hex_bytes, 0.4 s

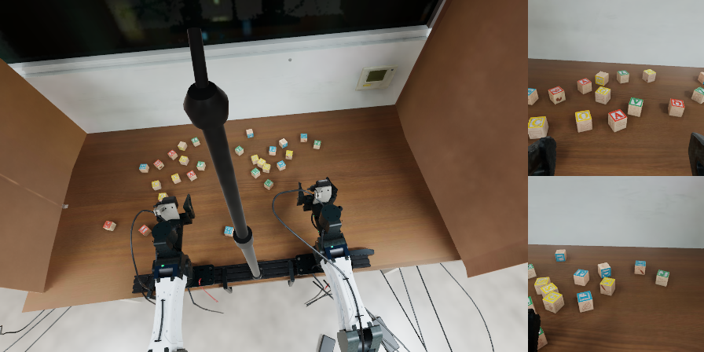R 156 817 445, -15 9 98, 99 1 15, 96. L -329 830 392, -14 14 98, 99 -5 15, 74. Camera 1009, -2 86 51, 100 3 0

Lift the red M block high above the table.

80080080080080080000085C4487CAB9F6D275F6F1
